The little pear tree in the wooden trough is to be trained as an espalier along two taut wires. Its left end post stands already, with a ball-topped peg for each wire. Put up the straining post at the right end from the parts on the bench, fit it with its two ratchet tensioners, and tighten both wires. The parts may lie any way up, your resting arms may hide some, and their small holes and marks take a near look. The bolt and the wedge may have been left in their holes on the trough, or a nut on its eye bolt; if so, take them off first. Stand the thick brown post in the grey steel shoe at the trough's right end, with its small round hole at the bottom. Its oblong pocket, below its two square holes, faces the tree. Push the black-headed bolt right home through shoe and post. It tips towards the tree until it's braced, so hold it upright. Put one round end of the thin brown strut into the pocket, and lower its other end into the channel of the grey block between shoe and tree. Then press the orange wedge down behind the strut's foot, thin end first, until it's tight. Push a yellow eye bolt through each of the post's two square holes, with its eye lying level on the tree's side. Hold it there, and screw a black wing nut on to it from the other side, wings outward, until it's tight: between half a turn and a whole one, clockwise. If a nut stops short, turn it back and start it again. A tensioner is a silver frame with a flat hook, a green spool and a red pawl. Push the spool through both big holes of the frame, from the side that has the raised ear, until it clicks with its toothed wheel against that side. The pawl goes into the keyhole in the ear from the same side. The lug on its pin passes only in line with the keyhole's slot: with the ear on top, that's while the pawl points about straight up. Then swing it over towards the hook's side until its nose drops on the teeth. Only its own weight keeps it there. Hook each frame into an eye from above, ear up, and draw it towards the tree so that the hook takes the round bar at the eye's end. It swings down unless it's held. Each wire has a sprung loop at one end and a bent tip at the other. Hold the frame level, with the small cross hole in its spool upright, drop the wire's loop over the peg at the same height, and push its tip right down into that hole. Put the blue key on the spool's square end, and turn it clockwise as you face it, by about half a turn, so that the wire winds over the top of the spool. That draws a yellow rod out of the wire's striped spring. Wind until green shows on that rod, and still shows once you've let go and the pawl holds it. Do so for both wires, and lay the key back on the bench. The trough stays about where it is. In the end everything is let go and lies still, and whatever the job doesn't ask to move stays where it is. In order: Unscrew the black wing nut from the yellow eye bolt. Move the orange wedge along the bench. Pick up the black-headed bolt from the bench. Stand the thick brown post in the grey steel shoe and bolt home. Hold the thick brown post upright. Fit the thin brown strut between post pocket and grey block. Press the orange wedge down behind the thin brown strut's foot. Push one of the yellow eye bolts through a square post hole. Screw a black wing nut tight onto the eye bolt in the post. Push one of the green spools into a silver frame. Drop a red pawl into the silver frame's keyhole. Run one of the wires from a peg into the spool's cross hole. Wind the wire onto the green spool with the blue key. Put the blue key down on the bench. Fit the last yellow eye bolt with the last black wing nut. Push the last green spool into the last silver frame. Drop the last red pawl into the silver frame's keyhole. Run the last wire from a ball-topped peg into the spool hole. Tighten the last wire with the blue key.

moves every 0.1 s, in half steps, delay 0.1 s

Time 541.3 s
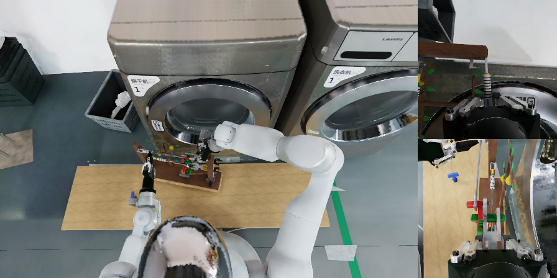C562 R478770365454588508518500598030e569648313 L426758370495500600489401499012e409763207

L505504512
L501502510e485500515
L499502512e481500519
L499500516
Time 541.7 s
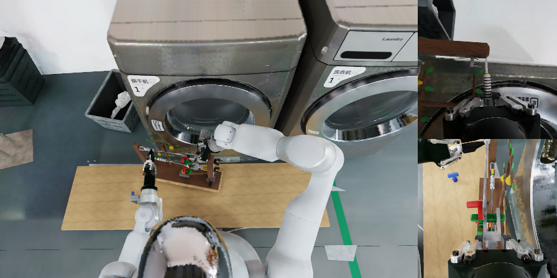C562 R478770365454588508518500598030e569648313 L427759373495500600489401500012e408764211

L501502514
L499502512
L499502510
L500502506
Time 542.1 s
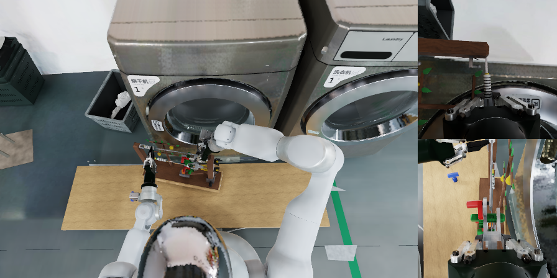C562 R478770365454588508518500598030e569648313 L427759375495500600489401500012e408765213

L500502502
L502502502
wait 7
L500504500498500498490
L502508500
L500508500
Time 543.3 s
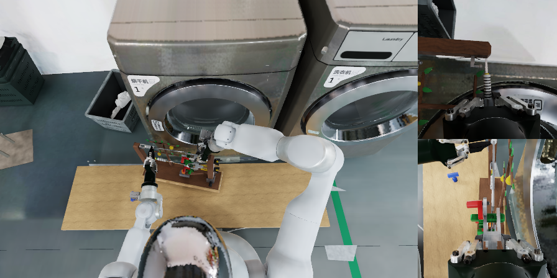C562 R478770365454588508518500598030e569648313 L427760376495501600488401501012e408765214

L500508500
L500508500
L502510500
L500510500e488496503
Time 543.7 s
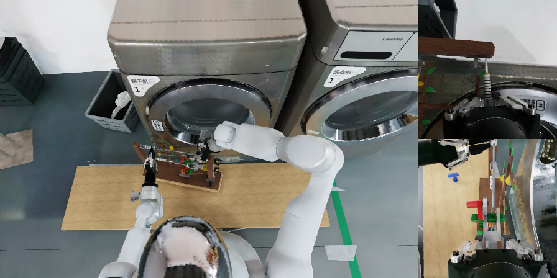C562 R478770365454588508518500598030e569648313 L427761376495501600488401501012e408765214

L500510500e486496503
L500506500
L502508498
L500506498
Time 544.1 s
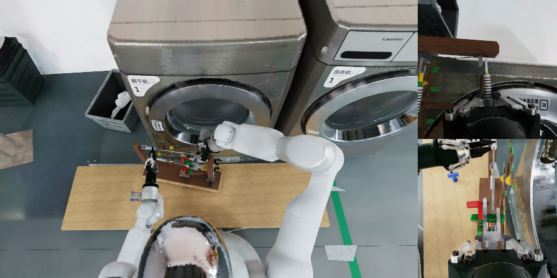C562 R478770365454588508518500598030e569648313 L427763376495501600488401501012e407765214

L500506498
hold
hold
hold
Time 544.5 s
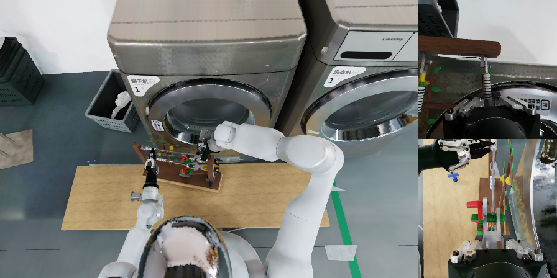C562 R478770365454588508518500598030e569648313 L427764376495501600488401501012e406764214

hold
L500502500502502506490
L500504502503504512490
L500508500503502514490
L500508500503500514490
L502506500501500512490
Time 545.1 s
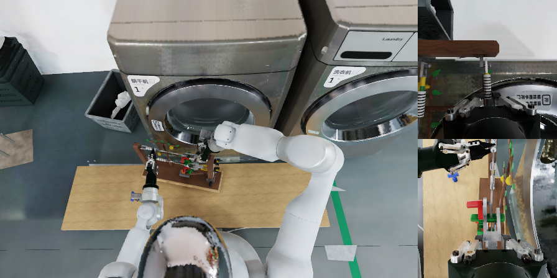C562 R478770365454588508518500598030e569648313 L428765376496499600496400499012e405764214

L500504500501502510490
L500504500
L500508500
L500506500
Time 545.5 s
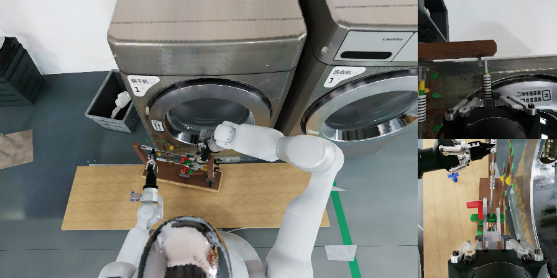C562 R478770365454588508518500598030e569648313 L428765376497497600501400497012e404764215

L500506500
L500506500
L500504500
hold
hold
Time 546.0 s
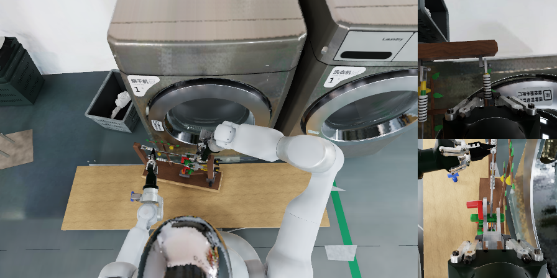C562 R478770365454588508518500598030e569648313 L428765376497497600502400497012e404764215

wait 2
L500500500500500500515
L500500500500500500515
L500498500500500500512
hold
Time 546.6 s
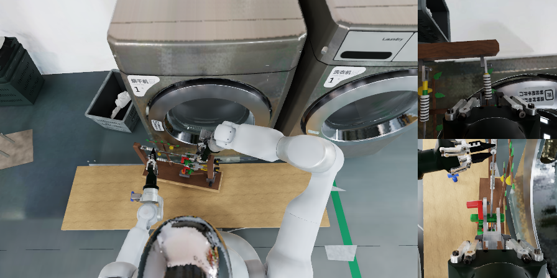C562 R478770365454588508518500598030e569648313 L428766376497498600502400498025e404763215

hold
L500496500
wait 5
L499500478
L501502456
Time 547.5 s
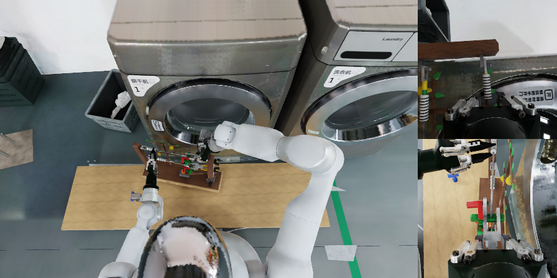C562 R478770365454588508518500598030e569648313 L428766375497498600502400498025e403763214

L497508452500504504500
L495508460501508508500
L488516471503514516505
L486522477503520522505
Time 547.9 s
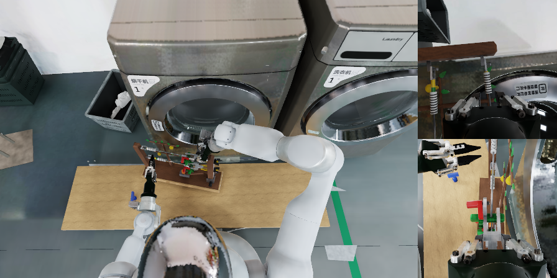C562 R478770365454588508518500598030e569648313 L428767366502496600506400496026e399758206

L477530482500522526506
L477534486500524526500
L475534488500524526506
L473534488500524528505
